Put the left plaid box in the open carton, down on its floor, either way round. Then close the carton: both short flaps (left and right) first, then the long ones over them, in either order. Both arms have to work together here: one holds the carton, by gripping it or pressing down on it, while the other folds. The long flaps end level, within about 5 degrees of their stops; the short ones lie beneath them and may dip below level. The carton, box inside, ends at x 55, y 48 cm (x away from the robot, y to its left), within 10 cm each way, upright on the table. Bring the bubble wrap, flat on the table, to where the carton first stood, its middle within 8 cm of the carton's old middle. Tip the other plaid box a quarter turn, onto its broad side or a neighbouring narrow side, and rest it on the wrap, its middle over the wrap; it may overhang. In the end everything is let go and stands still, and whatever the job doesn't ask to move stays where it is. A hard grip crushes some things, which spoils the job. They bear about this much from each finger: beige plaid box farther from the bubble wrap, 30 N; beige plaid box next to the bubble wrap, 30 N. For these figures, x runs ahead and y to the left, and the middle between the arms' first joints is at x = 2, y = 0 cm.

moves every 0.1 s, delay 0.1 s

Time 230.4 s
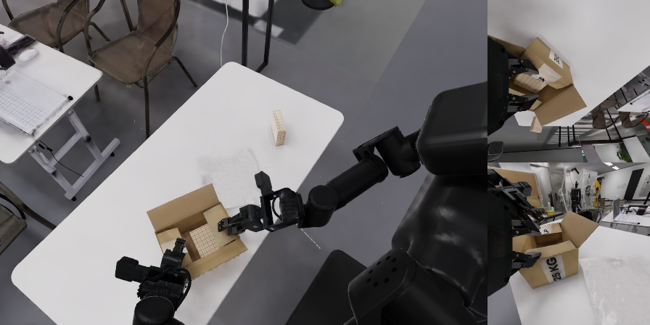C558 R484744343419558492558581506038e606698380 L455745330505569572522429567046e508677246

R502503500e495496508 L500489502493493498505
R502503500 L499482513491487497518
R502503500 L500487513492488496516
R502503500 L505483523490486495510
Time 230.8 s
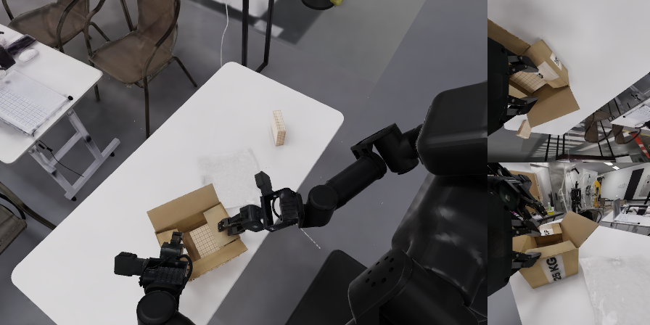C558 R485745343419558491558581506038e605697381 L454741333498577564510437577059e509679247

R502503500 L501487537483478494518
R502503500 L505488558483476492516e508527559
R502503500 L508495561484477492525e505520573
R502503500e496496506 L506497560485477493517
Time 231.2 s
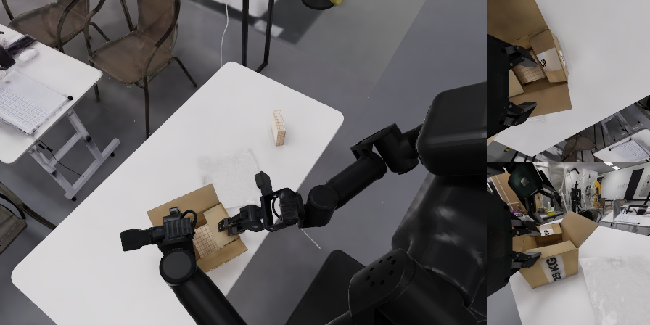C558 R485745343419558491558581506038e605696382 L453738349488593536472463588084e512686263

R502503500e495496506 L505499540488484495516
R501503500 L505497527493490496508
R501503500 L500499509497495498500
R502503500 L501499504e496496502
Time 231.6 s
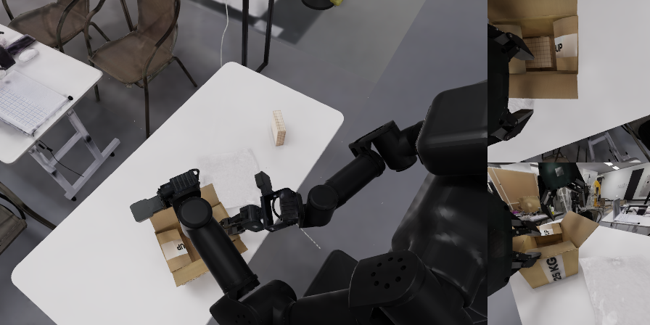C558 R485745343419558491558581506038e604696383 L454738360489597522455476586100e512687281

R502503500 Le496497497
R502503500 L498500497
R502503500
R502503500
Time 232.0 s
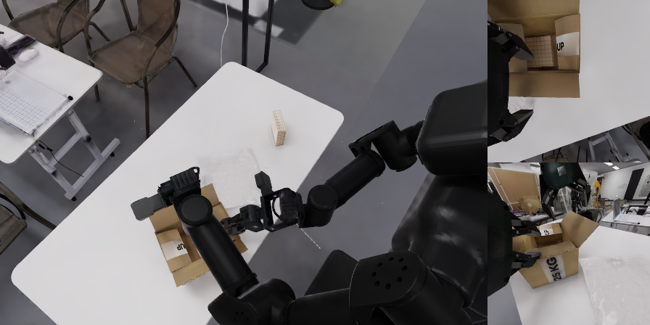C558 R485745343419558491558581506038e604696383 L454738361489597522455476586100e512686281

R502503500
R502503500
R502503500
R502503500
R502503500
R502503500
R502503500
R502504500 L500506502
R502505500 L500513503
R502505500 L502524503
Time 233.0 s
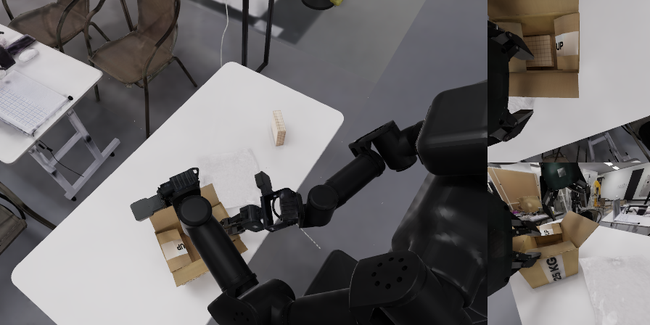C558 R485745343419558491558581506038e604696383 L454740361489597522455475586100e512687282

R502505500 L503531504
R502505500 L504527501
R502505500 L504520499e498498500
R502505500 L505508493e498500489
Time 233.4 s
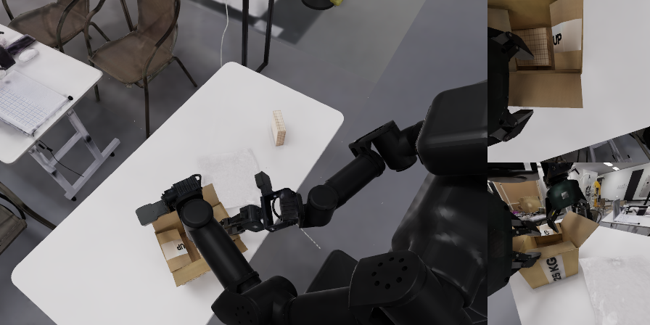C558 R485745343419558491558582507038e603695383 L455750362490597523455475586100e513687282

R502505500e496497504 L505499484
R502505500e496497504 L509490478
R502505501 L512486474
R503505501 L513486471499501500487
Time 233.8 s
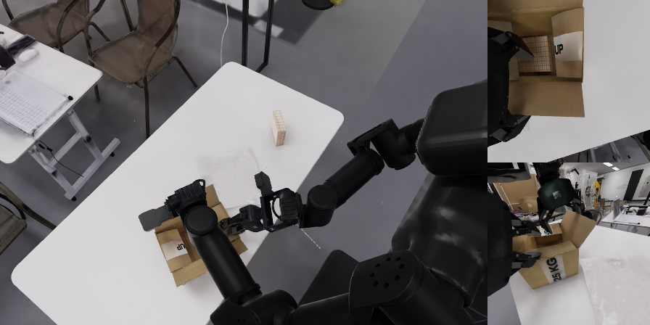C558 R484745343419558491558582506038e603695384 L458746355489597522455475586101e514689274

R503505501 L513486471499501500487
R503505501 L514494470499500500460
R503505501 L514502470500499500464e502497463
R503505501 L511514478500499500467e500495473
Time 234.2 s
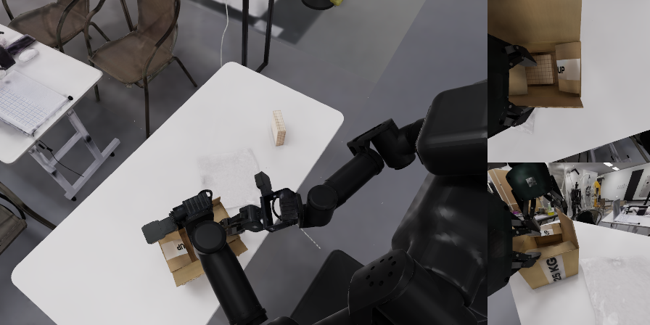C558 R484745343419558491557582506038e603695384 L464743344489597523455475586062e516690262

R503505501 L505521485498501501484
R503505501 L504518493498501499492
R503505501e497497504 L502513496
R503493501e497495508 L502499496503500502500
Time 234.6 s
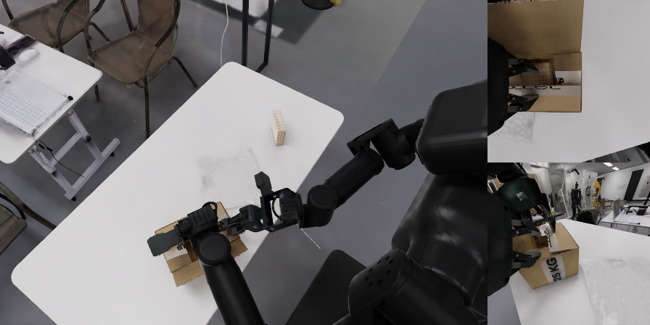C558 R484745343419558491557582506038e602694385 L465749340489597521456476586046e516689254

R502481501 L504488494506500503500e501494477
R496477506 L506474483510500505500e504488458
R489477512 L508465475513500507500
R483487528 L512467466513500507500
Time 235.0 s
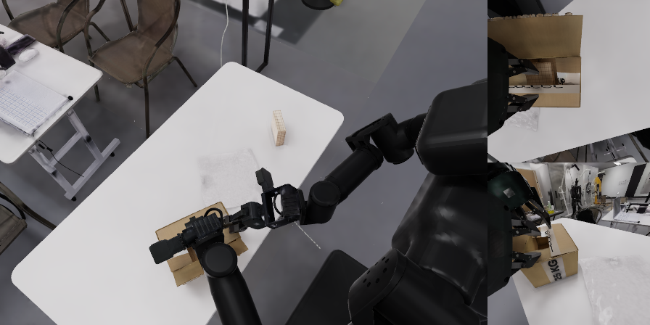C558 R486741344421560491560580506038e602693388 L467740338484593534458462582046e518686245

R478493538 L514471462512500507500
R480496536 L518477458512500507500
R485497524 L521482455512500507500
R491502510 L525498453511500506500
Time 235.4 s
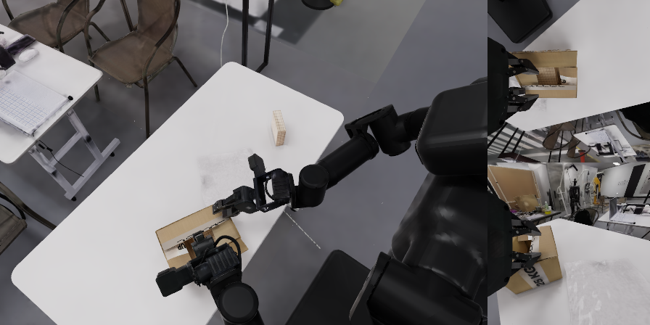C558 R480742357421560491560580506039e600690392 L473725323472578556464438569046e529673219

R494505505 L528511453512500506500
R496504499 L525520462508500503500
R498506498 L518521472504498501500
R500506498 L506511487
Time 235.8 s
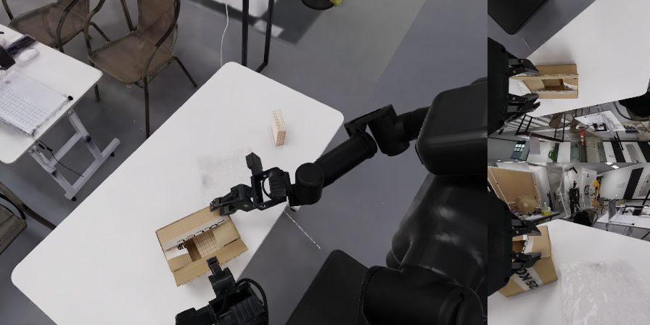C558 R478743358419558492558581507038e599690392 L481729310466567566470426560046e542665206

R501506499 L502506494
R502505499 L499501498
R503505499
R503505499
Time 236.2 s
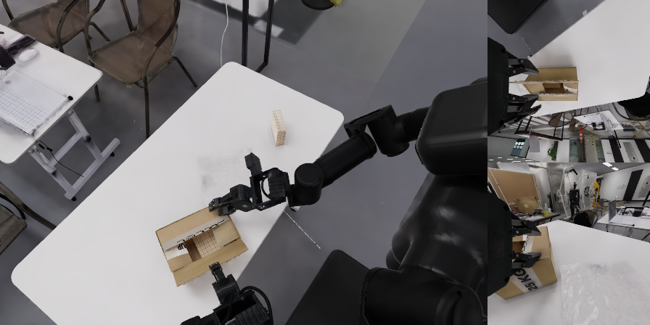C558 R477743358419558492557582507038e599690391 L482730309466567566469426559046e545665206

R503505499
R503505499
R503505499
R503505499
R503505499
R503505499
R503505499
R503505499
R503505499 L498505505
R503505499 L496510510
R503505499 L493515518
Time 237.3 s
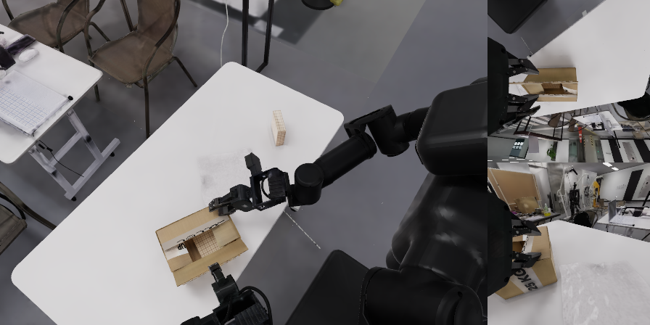C558 R477743358419558492558582507038e599690391 L481732310466567566469426559046e543667207

R503505499 L490518522
R503505499 L491514521
R503505499 L492510517501499500500
R503505499 L493499515
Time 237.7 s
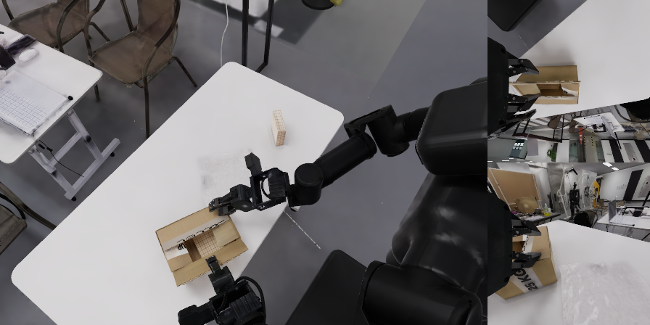C558 R477743358419558492558582507038e599690391 L478738316466567566469426559046e539672212

R503505499 L493489514
R503504499 L489482520
R503504499e498497503 L488481526
R503505499e497497503 L485486532
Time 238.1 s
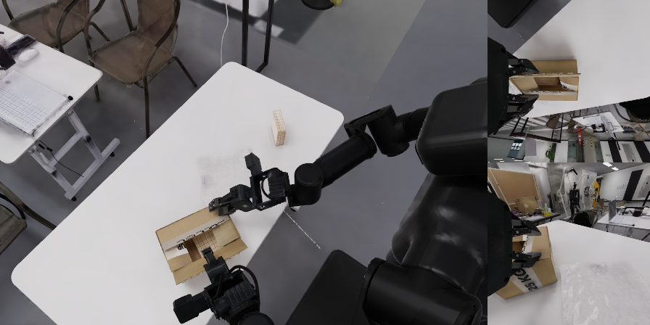C558 R477743358419558492558581506038e599689392 L474734324466568565468426560046e535677218

R503504498 L483494534
R503504499 L484506531
R503504499 L486513529
R503504499 L490516521
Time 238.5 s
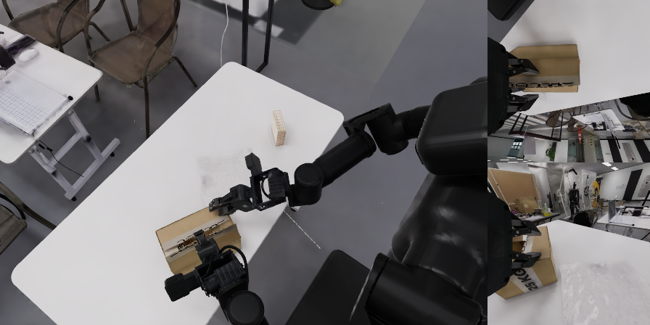C558 R477743358419558492558581506038e598689392 L468737335465567566468426559046e531684227

R502504499 L494516515
R502504499 L497513508
R502504499 L500510504
R502504499 L500507502
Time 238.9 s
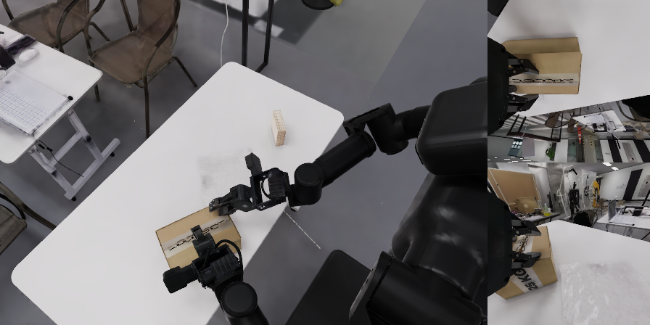C558 R477743358419558492558581506038e599689392 L466741339465567566468425559046e530687232

R503504499 L501508501
R504495499 L502499500
R506486500e502494511 L503491499
R521474506e517495523 L511487505492500496510
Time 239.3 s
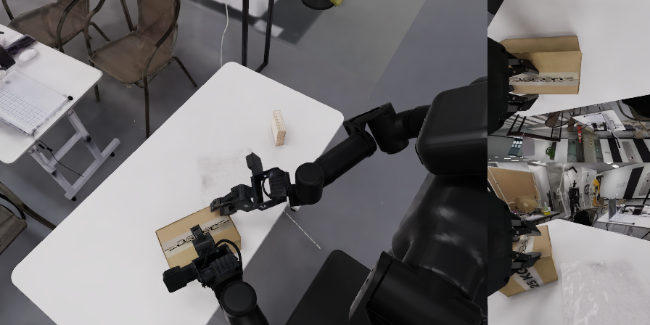C558 R479743358420560492560580506038e600688394 L466742339465567566468425559045e530688233

R533464512 L517485512486500493510
R547468517 L528490525481501490523
R553473517 L534498530477501488518
R541481513 L536499535478502488526e487517561
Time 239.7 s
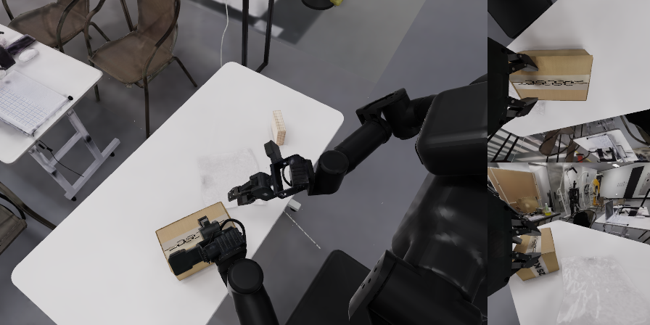C558 R495733364420560492560580507039e612686404 L475740342475586545459449575064e526690242

R525486508 L532500533479501488517
R510490503e514501502 L522499525486501492515
R501493501e506503498 L513497519492501495507
R498494498 L505499507496500498500e489494512
